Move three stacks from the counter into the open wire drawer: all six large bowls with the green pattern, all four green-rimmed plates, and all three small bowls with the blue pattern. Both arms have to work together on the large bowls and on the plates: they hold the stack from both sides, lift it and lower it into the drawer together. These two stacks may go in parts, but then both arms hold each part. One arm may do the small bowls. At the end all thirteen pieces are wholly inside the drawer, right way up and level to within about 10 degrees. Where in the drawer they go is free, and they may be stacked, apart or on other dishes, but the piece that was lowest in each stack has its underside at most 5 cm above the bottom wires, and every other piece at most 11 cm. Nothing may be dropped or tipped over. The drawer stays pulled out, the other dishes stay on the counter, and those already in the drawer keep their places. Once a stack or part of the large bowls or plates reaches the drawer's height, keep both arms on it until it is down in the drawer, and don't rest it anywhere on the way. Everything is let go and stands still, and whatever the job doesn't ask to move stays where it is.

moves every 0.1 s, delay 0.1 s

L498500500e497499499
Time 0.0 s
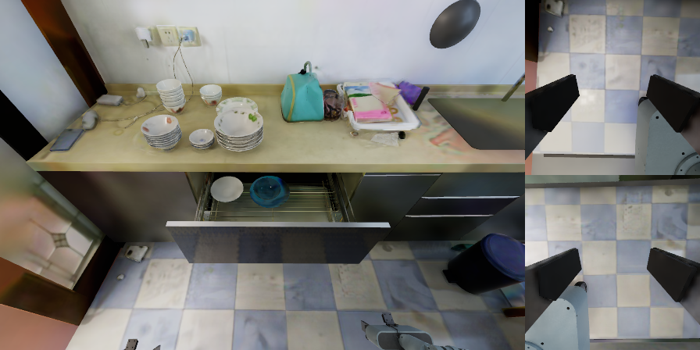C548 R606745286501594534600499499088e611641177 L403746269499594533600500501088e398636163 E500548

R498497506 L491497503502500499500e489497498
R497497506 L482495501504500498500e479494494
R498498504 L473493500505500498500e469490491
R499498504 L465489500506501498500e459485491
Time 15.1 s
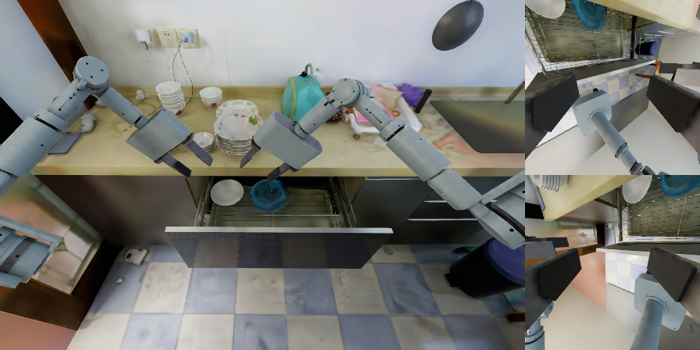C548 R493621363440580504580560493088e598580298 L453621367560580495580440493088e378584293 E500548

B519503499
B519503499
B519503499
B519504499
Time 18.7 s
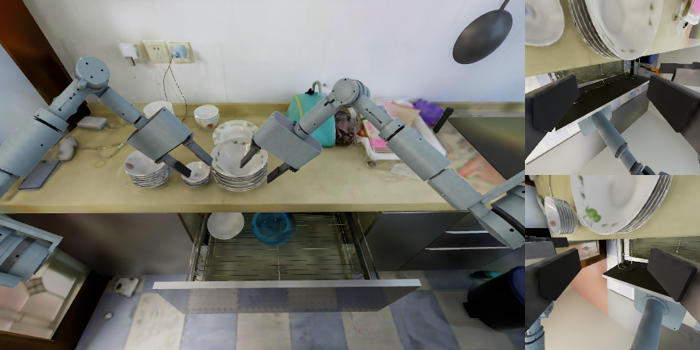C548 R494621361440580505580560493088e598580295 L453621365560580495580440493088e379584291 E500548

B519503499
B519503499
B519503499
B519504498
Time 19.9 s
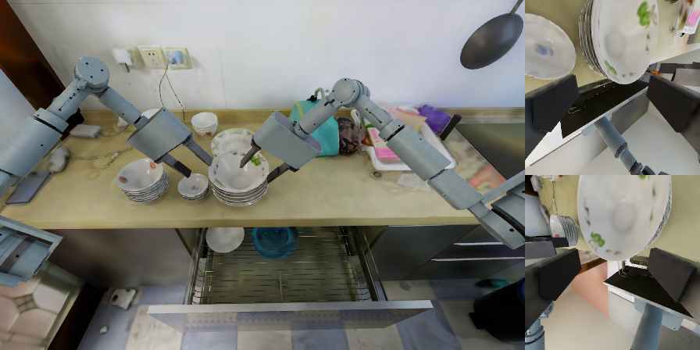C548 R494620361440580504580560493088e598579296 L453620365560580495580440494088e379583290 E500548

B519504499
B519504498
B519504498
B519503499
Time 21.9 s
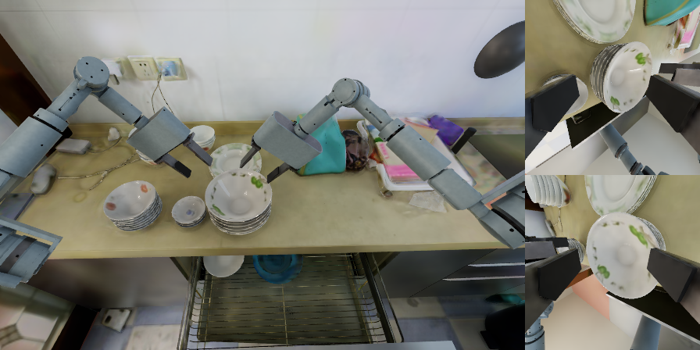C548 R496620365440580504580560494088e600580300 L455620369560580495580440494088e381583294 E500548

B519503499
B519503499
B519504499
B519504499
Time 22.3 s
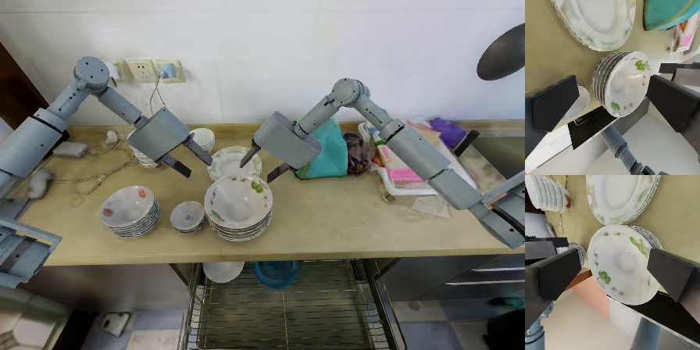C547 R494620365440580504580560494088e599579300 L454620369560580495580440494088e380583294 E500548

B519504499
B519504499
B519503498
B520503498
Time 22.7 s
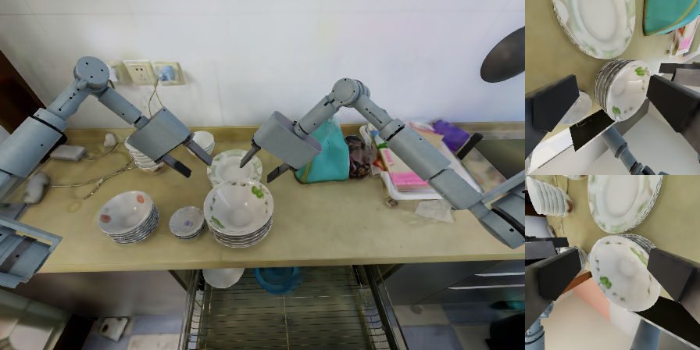C549 R494623361440580504580560493088e598583296 L453623365560580495580440494088e379586290 E500548

B520503499
B520504499
B519504499
B519504499
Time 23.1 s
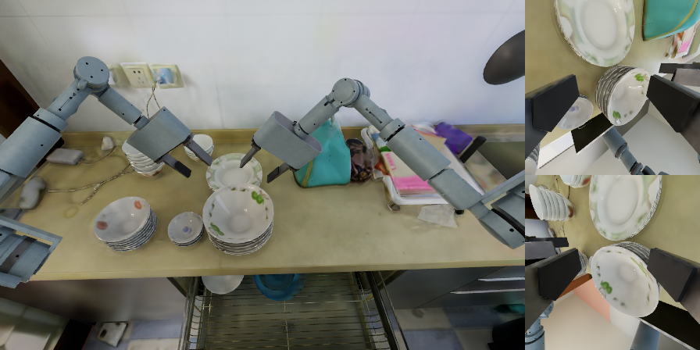C548 R494620360440580504580560494088e599580296 L454620364560580496580440494088e380583289 E500548

B519504499
B519504499
B519504499
B519503499
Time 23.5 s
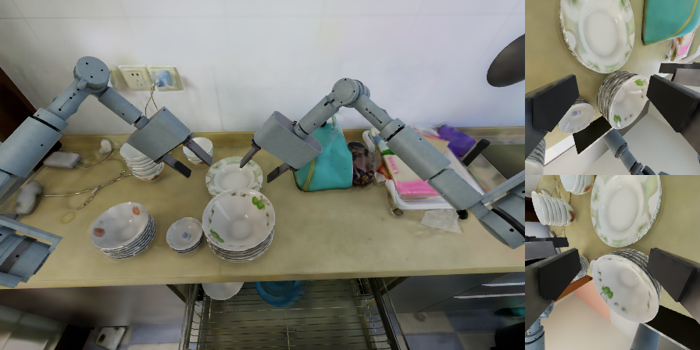C548 R496620363440580504580560493088e601579297 L456620367560580495580440493088e381583292 E500548

B519503499
B519503499
B519504498
B519504498
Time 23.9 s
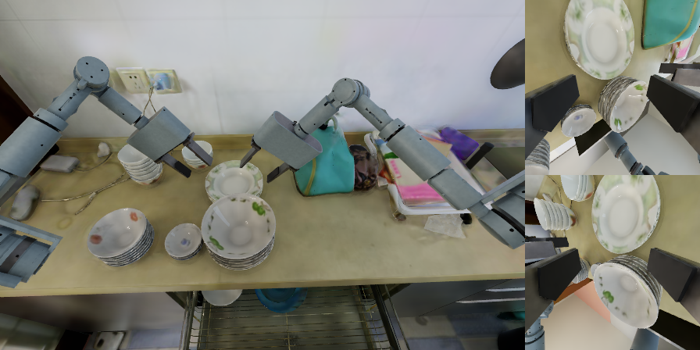C548 R491616362440580504580560493088e595575297 L451616366560580495580440493088e376579292 E500548

B519504499
B519504499
B519503499
B519503499
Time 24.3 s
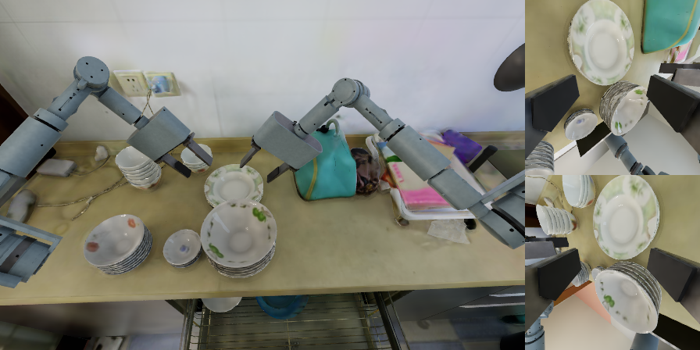C548 R497621367440580504580560494088e603580303 L457621370560580496580440495088e384584295 E500548

B519503499
B519504499
B519504499
B519504499
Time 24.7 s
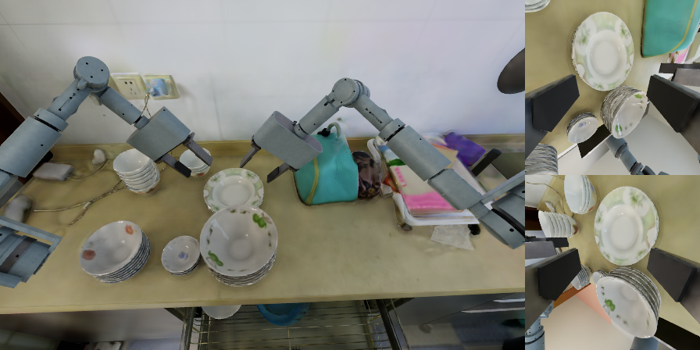C548 R495617363440580505580560493088e599577297 L454617368560580494580440493088e380580294 E500548

B519504499
B519504498
B519504498
B514503499
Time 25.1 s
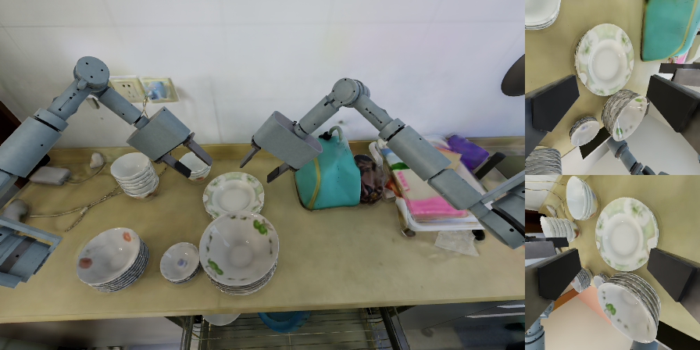C548 R492617363440580505580560493088e596577297 L452617367560580495580440493088e377581293 E500548

B509502499
B505501500
hold
hold
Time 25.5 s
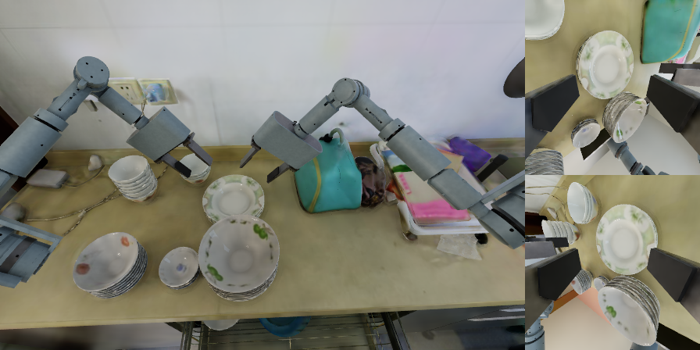C548 R492619362440580504580560494088e597579297 L451620365560580495580440494088e377583291 E500550

hold
E500601
E500601
E500558
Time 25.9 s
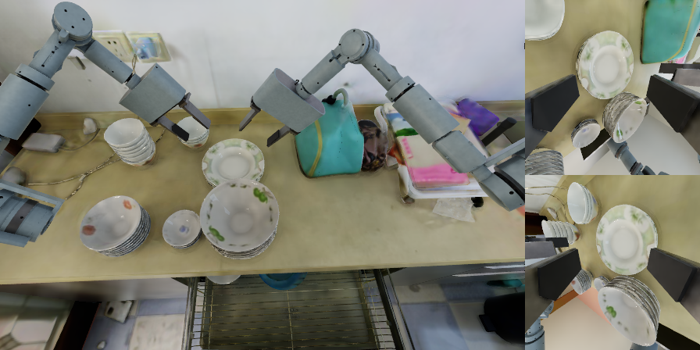C557 R492617361440580504580560494088e597577297 L451617365560580495580440494088e377581290 E500559

E500514
hold
hold
R500506499 L501506499
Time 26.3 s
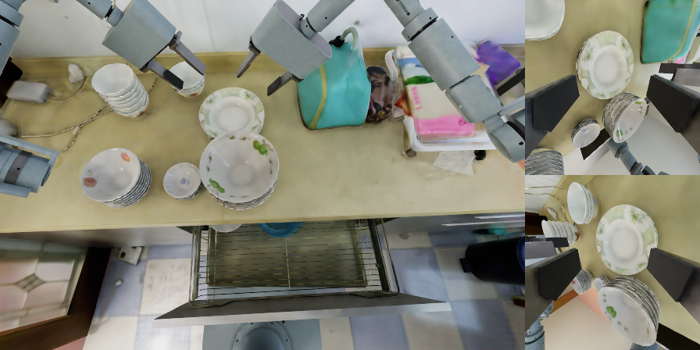C568 R496616358440580504580560494088e601576294 L456616362560580495580440494088e382580287 E500568

R500512498 L502511498
R500515498 L502514498
R501515498 L503514498
R501514498 L503514497
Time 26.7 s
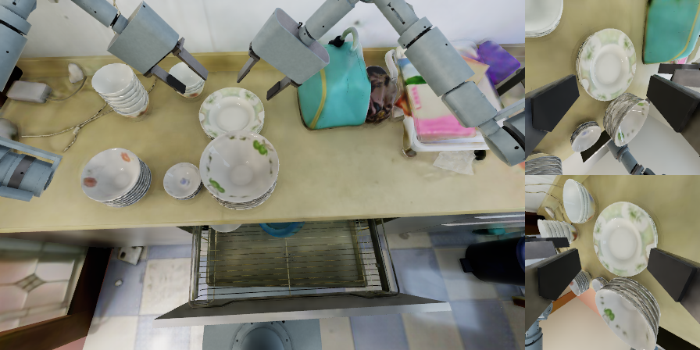C568 R496621358440580504580560494088e601578293 L457621361560580495580440495088e382582286 E500568

R500514498 L502514497
R501513498 L502513498500501500500
R501512498500501500500 L503511498
R500509498 L502508498
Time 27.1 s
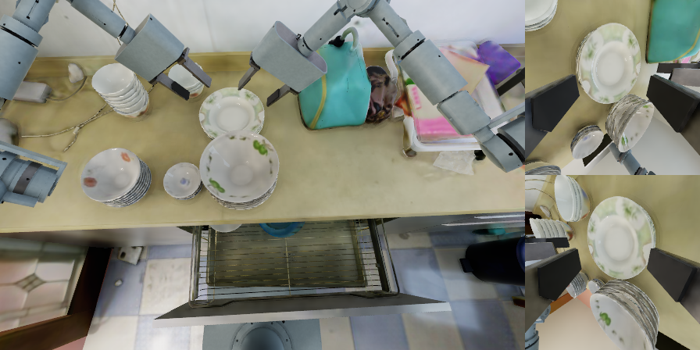C568 R496627357440580504580560493088e602581292 L458626360560580495580440493088e382585285 E500568

R500508499 L501508499
R500508499 L501508499
R500508499 L501508499
R501508499 L501507499
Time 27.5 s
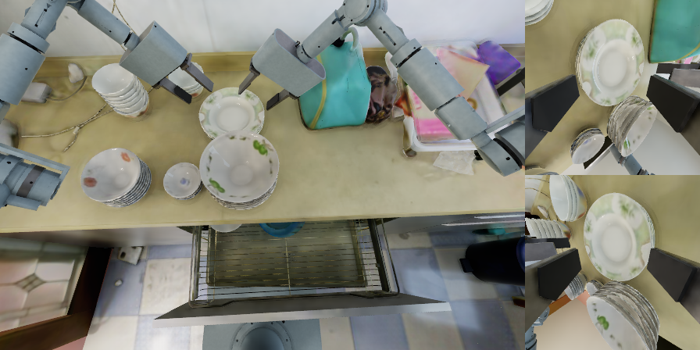C568 R496630356440580504580560493088e602583291 L458629360560580495580440493088e383586284 E500568

R501507499 L501506499
R500506499 L501506499
R500505500 L501505499
R500505500 L501505499
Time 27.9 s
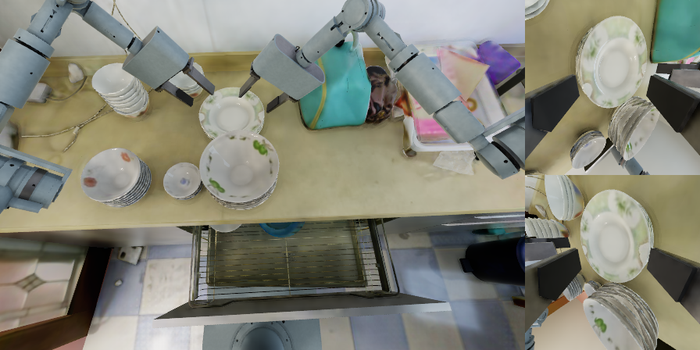C568 R496632356440580504580560493088e602584290 L459632360560580495580440493088e383587284 E500568

R500504499 L501504499
R500504499 L500504499
R500504500 L500503500
R500503500 L501503500
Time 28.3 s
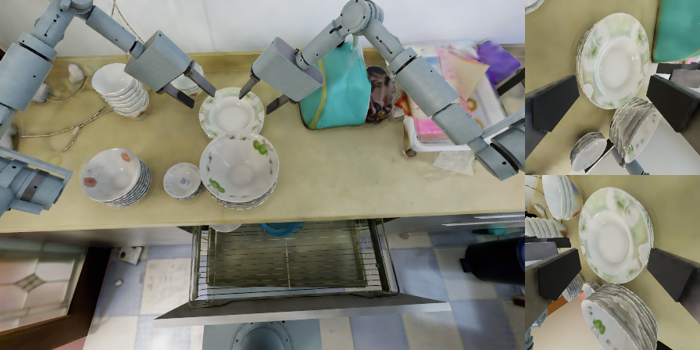C568 R496633356440580504580560494088e602585290 L459633359560580495580440493088e383588283 E500568

R500503499 L500503500
R500503499 L500503499
R500503500 L500502499
R500503500 L500502500
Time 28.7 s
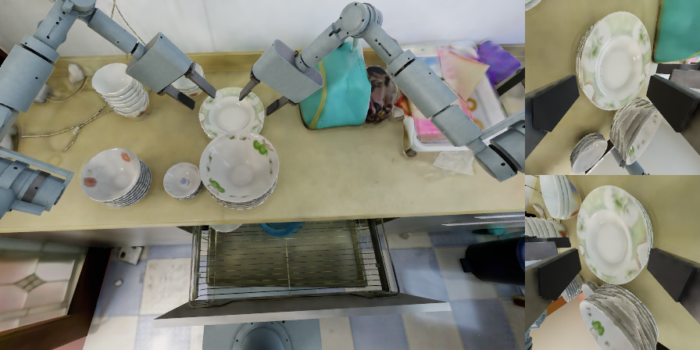C568 R496634356440580504580560493088e602586290 L459634359560580495580440494088e383589283 E500568

R500502500 L500503500
R500503500 L501503499
R500503500 L501503499
R501503499 L500502500499501500500
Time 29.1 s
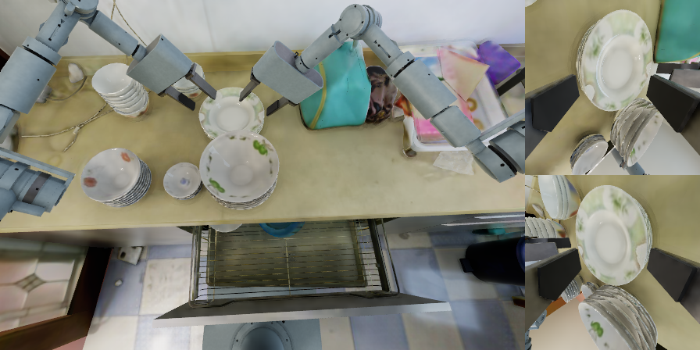C568 R496635356440580504580560493088e602586289 L459635359560580495580440494088e383589283 E500568

R500502499 L500502500
R500502499 L501502500
R500502500
hold
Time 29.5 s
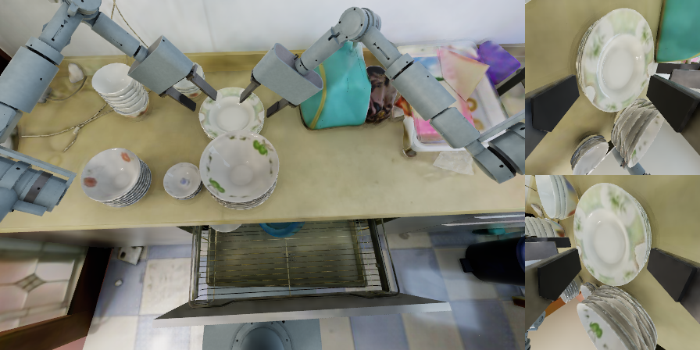C568 R496636356440580504580560493088e603587289 L459636359560580494580440493088e384589283 E500568

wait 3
R500506500 L500506500
R500512501 L500512500
R501514500 L501514500
R500515500 L500514500
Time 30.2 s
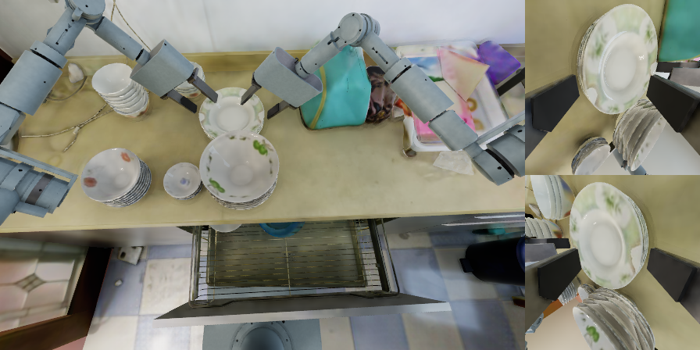C568 R497640356440580505580560493088e602588288 L460640359560580494580440493088e385590283 E500568

R500515500 L500514500
R500514500 L500515499
R500514500 L501515499
R500514500 L500514500
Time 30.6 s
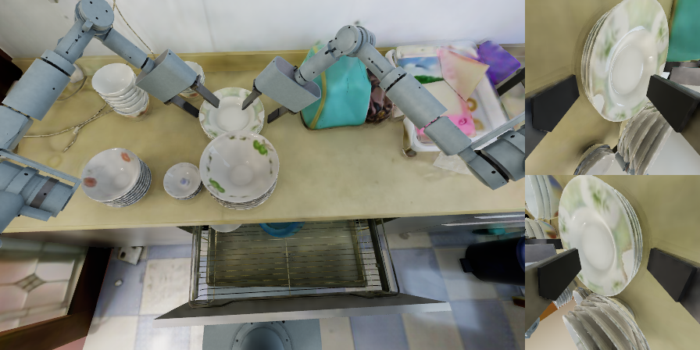C568 R497646356440580505580560493088e602590287 L460646359560580494579440493088e386592282 E500568

R500512500 L500511500
R500510500 L500509499
R500508500501500501494 L500508499500500500494
R500507499500500501494 L500508500500500500494
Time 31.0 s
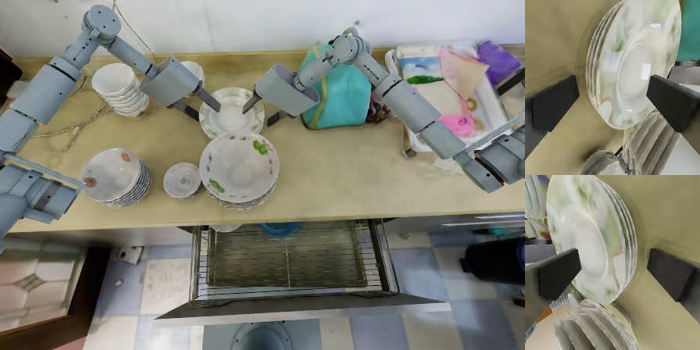C568 R497650356440580505580560493087e601591286 L460649359560580494579440493086e386593281 E500568

R500507499500500500487 L501507500500500500487
R500507500500500500487 L501507500500500500487
R500507500500500500487 L500507500500500500487
R499507500500500500487 L500506500500500500487
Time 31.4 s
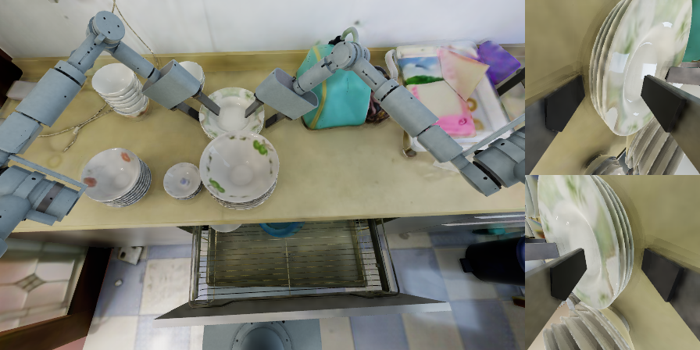C568 R497653356440580505579560494070e601593286 L460652359560580494579440493070e387594281 E500568

R499503500500500500487 L500503500500500500487
R500501500500500500487 L500501500500500500487
R500500500500500500487 L500501500500500500487
R500500500500500500487 L500500500500500500487
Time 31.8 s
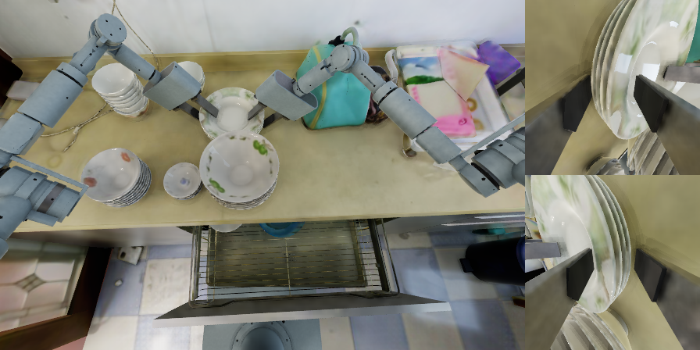C568 R497654356440580505579561494049e601593285 L460654359560580494579440493048e387594281 E500568

R500500500500500500487 L500500500500500500487
R500500500500500500487 L500500500500500500487
R500500500500500500487 L500500500500500500487
R500500500499501500494 L500500500500500500494
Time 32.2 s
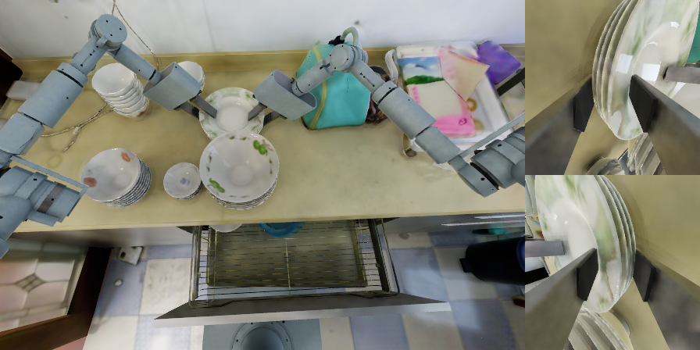C568 R496654356439579505579561495041e600593285 L460654359560580494580440493041e387594281 E500568

R500500500499501500494 L500500500500500500494
R500495501500500500494 L500494500500500500494
R500488501500500500504 L500488501500500500504
R500485501 L499486502
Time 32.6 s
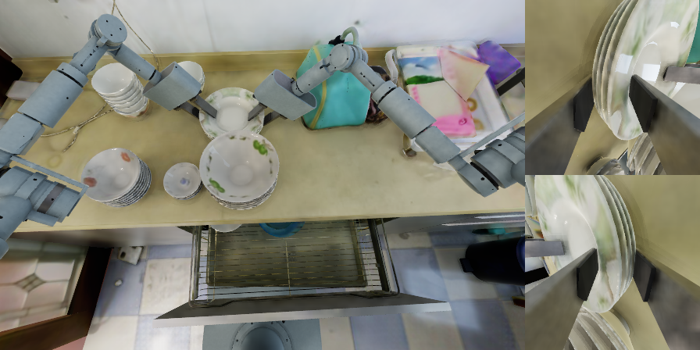C568 R496653356440580504579560494041e600593286 L460653359560580493580440494041e387594281 E500568

R500484503 L499484503
R499484503 L500484503
R499485502 L500484502
R500484501 L500484501
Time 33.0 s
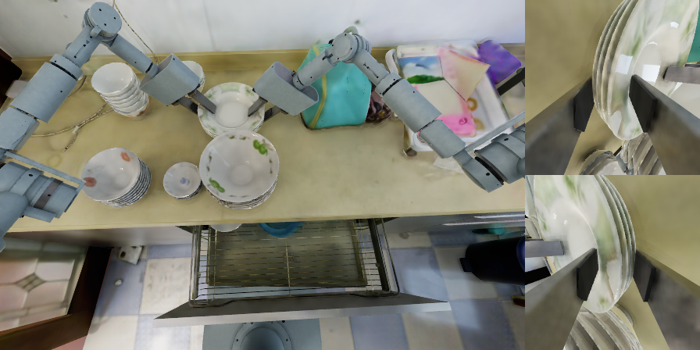C568 R496648356440580504580560494041e601590287 L460647359559580493580440494041e387592282 E500568

R500484501 L500484501
R500484502 L500483502
R500484501 L499483502
R500483501 L500483501
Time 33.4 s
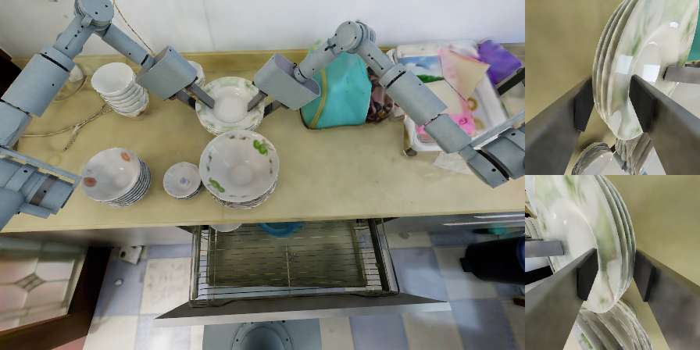C568 R496642356440580504580560494041e602588288 L460641359559580493580440494041e386590283 E500568

R500484501 L500484501
R500484501 L500484501
R500484501 L500484501
R500484501 L500484501
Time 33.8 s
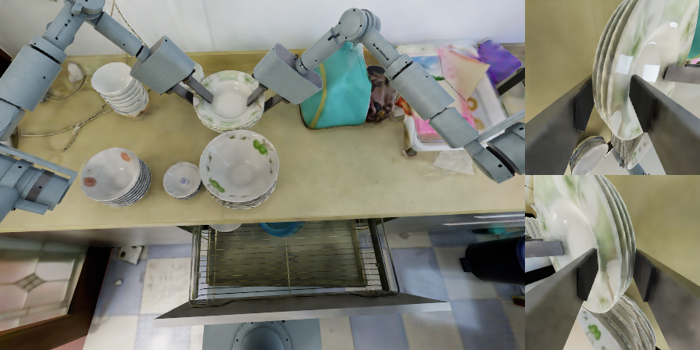C568 R496636356440580504580560494041e602586289 L460635359560580493580440494041e385588284 E500568

R500484501 L500483501
R500483501 L499483501
R500483501 L499484501
R500483501 L500483501
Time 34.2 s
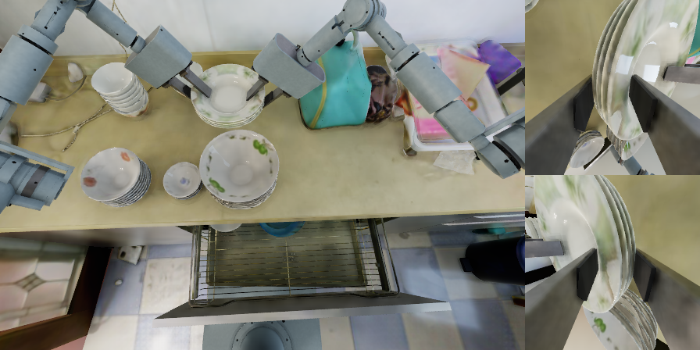C568 R496630356440580504580560494041e603583291 L460630359560580493580440494041e385586285 E500568

R500484501 L500483501
R499484501 L500483501
R500484501 L500484501
R500484501 L500484501
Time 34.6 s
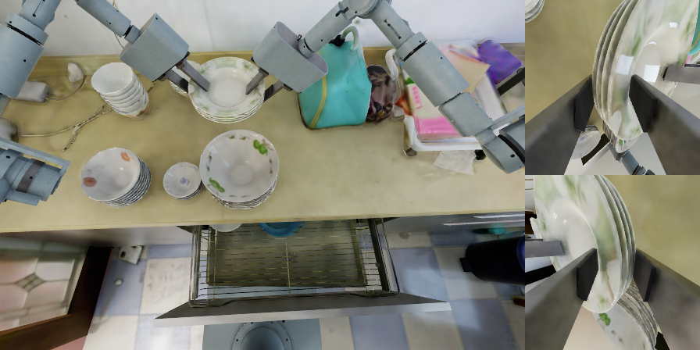C568 R496624356440580504580560494041e603581292 L460624359560580493580440494041e384583286 E500568

R500483501 L500484501
R500483501 L499483501
R499483501 L499483501
R499483501 L500483501
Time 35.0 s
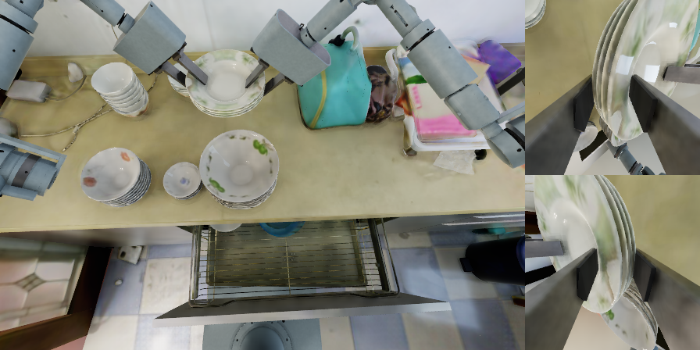C568 R496618356440580504580560494041e603578293 L460618360560580493580440494041e384581287 E500568

R500489501 L500489501
R500495500 L500495501
R500497500 L500497500
R500498500 L500498500
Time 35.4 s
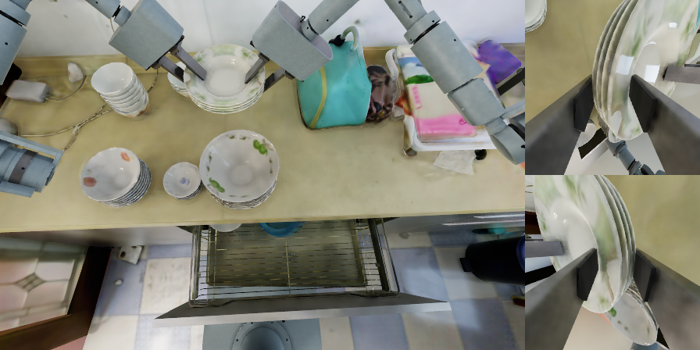C568 R496616357440580504580560494041e603577293 L460615360560580493580440494041e384579288 E500568

L500498501
R500498501 L500498501
L500498500
L500498500
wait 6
B496499500
B491497500
B487496500
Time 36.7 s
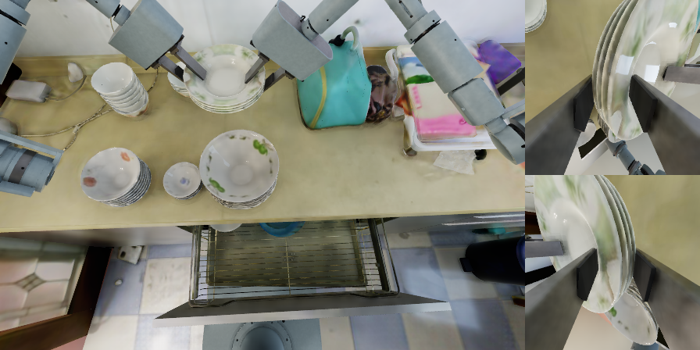C568 R496616356440580504580560494041e603577292 L460615359560580493580440494041e384579287 E500568

B483494500
B482493500
B482493500
B482493500
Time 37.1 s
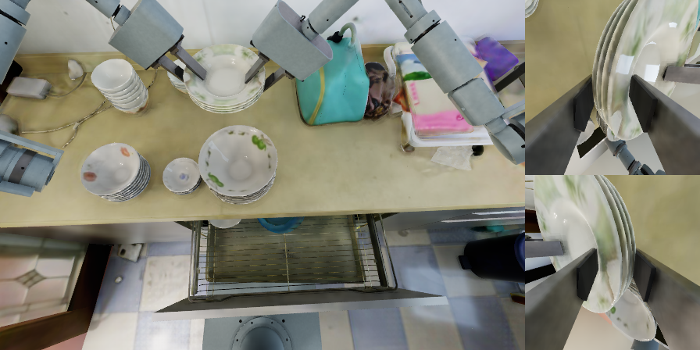C569 R496615357440580505579560493041e602576293 L460615361560580493580440493041e383579289 E500568

B482493500
B482493500
B482492501
B482492501
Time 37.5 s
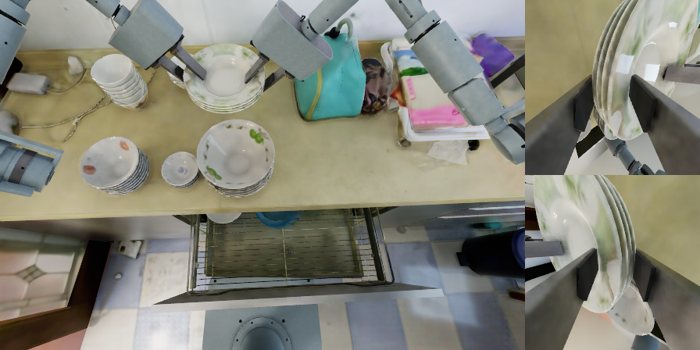C569 R495616355440580505580560493041e601577292 L459615359560580493580440493041e383580287 E500568

B482492500
B482493500
B482493500
B482493500
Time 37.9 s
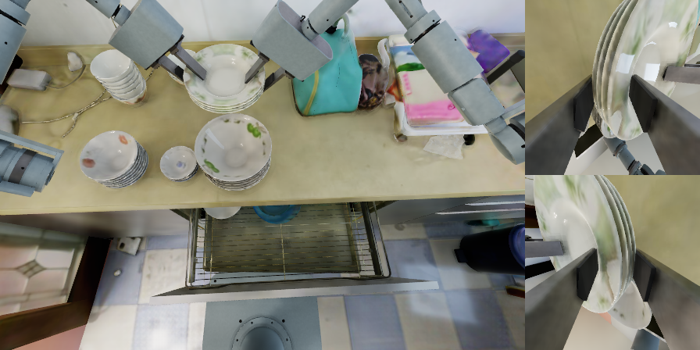C568 R495617357440580505580560493041e601578293 L459617360560580493580440493041e382581288 E500568

B482493500
B482493500
B482493500
B482492501
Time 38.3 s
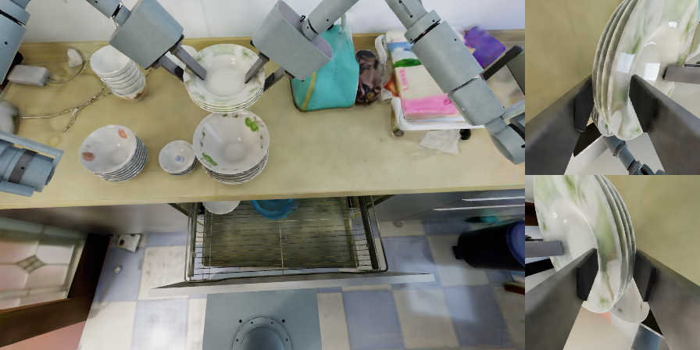C568 R492614360440580503580560495041e600575299 L456614362560580494580440495041e381578289 E500568

B482492501
B482492500
B481493500
B481493500
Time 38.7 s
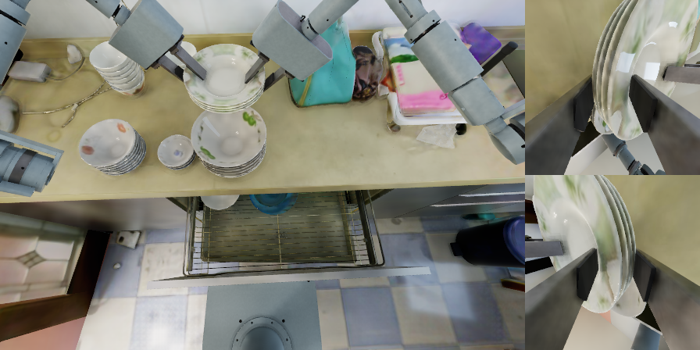C568 R496615354440580504580560494041e603576291 L460615357560580494580440494041e384579284 E500568

B481493500
B482493501
B482493500
B482493500
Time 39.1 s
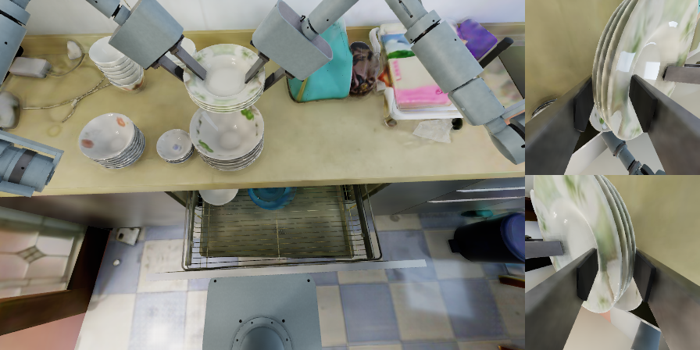C568 R492614358440580504580560494041e598575295 L456614361560580493580440493041e380578290 E500568

B482493500
B482492500
B482492501
B482492501
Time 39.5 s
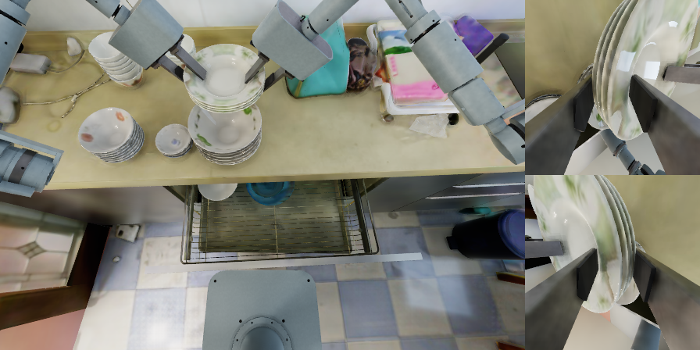C569 R494614358440580504580560494041e600576295 L458614361560580493580440493041e382578289 E500568

B482493500
B482493500
B487495500
B491496500
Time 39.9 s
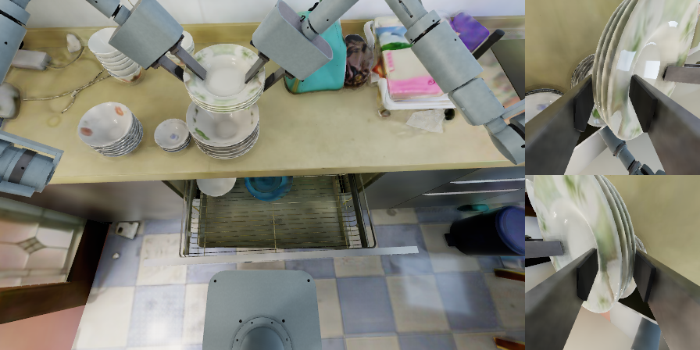C568 R494614357440580504580560494041e601576294 L458614360560580493580440494041e382578288 E500568

B495498500
hold
hold
hold
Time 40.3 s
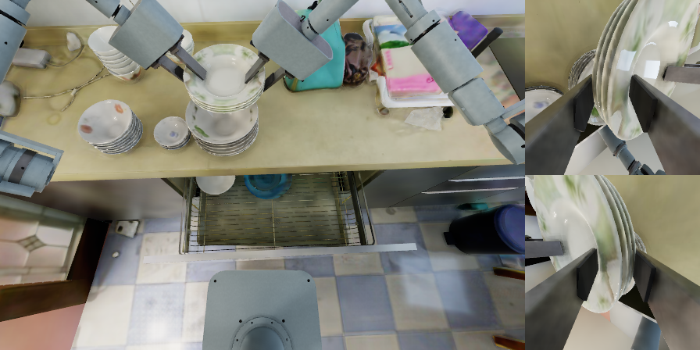C568 R492618356440580505579560492041e598580291 L456618360559580492580440492041e378583289 E500568

hold
R503498495 L503498495
R506499491 L506499490500499500500
R508500490500499500500 L507499488
R509499490 L507500488500498501500
R509499490 L507499488
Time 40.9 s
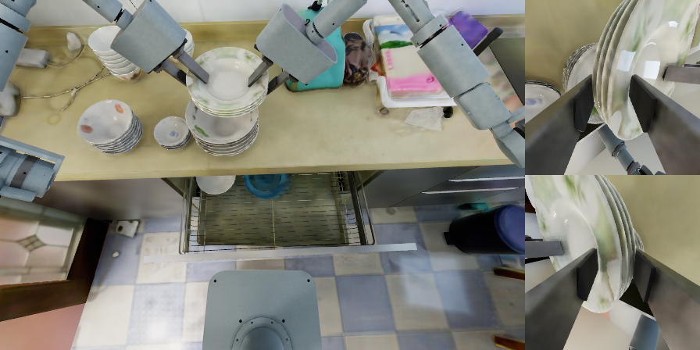C568 R495618352440580505579560493041e602581290 L459618356559580493580440493041e377585288 E500568

R508499490500499500500 L508499487
R508500490 L508500488500499500500
R507499491 L507500489
R508499490500499499500 L507499488500499500500
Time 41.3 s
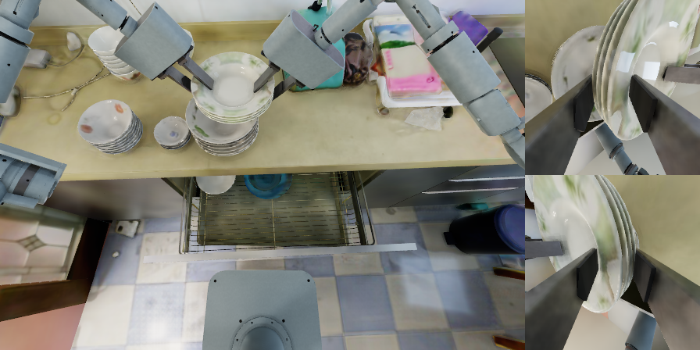C568 R498618348440580504580560494041e606583288 L462618351559580494580441494041e376588286 E500568

R508499490 L507499488
R508499490 L507499488500499500500
R508499490500499500500 L508499488
R508500490 L508500488500498500500
